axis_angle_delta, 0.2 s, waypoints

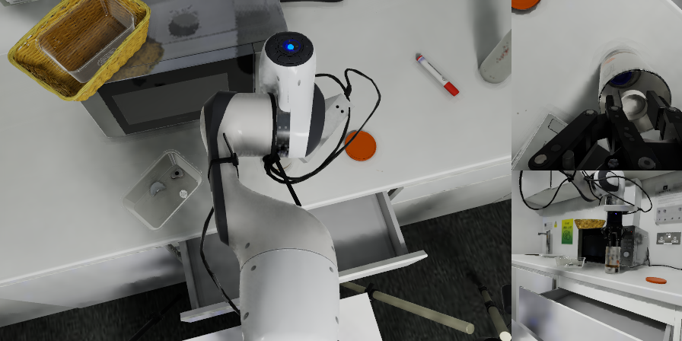R 499 -143 134, 0 -1 -100, -61 80 0, 30. Camera 140 -8 1050, 31 -7 -95, -22 -97 0

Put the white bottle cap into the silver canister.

position: 0.0 0.1 0.0; rotation: 0.64 -0.46 -0.61 0.6; gripper: 4.3
